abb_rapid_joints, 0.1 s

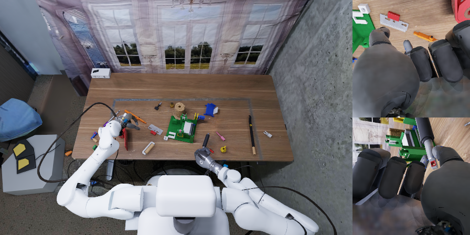R joints -112 -66 5 -143 -121 1 4, 339 -139 103, 85 -19 -49, -35 -90 -26, 11, tips -59 -151 230, -58 -168 230, -26 -135 139, -12 -144 129, 5 -151 122. L joints 66 63 -7 -136 11 48 -45, 460 263 180, -19 -36 -91, 83 43 -34, 32, tips -69 148 218, -70 190 219, -32 147 125, -13 153 117, 9 153 118. Camera -107 31 1335, 48 0 -88, 1 -100 1
T_ROB_R: MoveAbsJ [-111.8,-66.4,5.1,-143.0,-121.3,1.1,3.8], vmax, fine, tool0;
T_ROB_R: g_MoveTo 11.4;
T_ROB_R: Set_thumb [-59.0,-150.5,229.6];
T_ROB_R: Set_index [-58.2,-168.3,229.8];
T_ROB_R: Set_middle [-26.0,-134.9,138.8];
T_ROB_R: Set_ring [-11.8,-143.6,128.7];
T_ROB_R: Set_little [5.4,-150.9,122.4];
T_ROB_L: MoveAbsJ [66.2,63.0,-6.9,-135.5,11.3,48.0,-44.7], vmax, fine, tool0;
T_ROB_L: g_MoveTo 32.0;
T_ROB_L: Set_thumb [-69.3,147.9,218.4];
T_ROB_L: Set_index [-69.6,189.8,218.6];
T_ROB_L: Set_middle [-31.6,146.9,124.8];
T_ROB_L: Set_ring [-13.0,153.3,116.9];
T_ROB_L: Set_little [8.7,152.7,118.4];

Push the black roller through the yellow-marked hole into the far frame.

T_ROB_R: MoveAbsJ [-106.7,-61.7,-11.0,-143.8,-132.0,-1.9,4.2], vmax, fine, tool0;
T_ROB_R: g_MoveTo 0.0;
T_ROB_L: MoveAbsJ [75.9,60.0,-18.5,-133.7,9.7,43.0,-45.4], vmax, fine, tool0;
T_ROB_L: g_MoveTo 31.2;
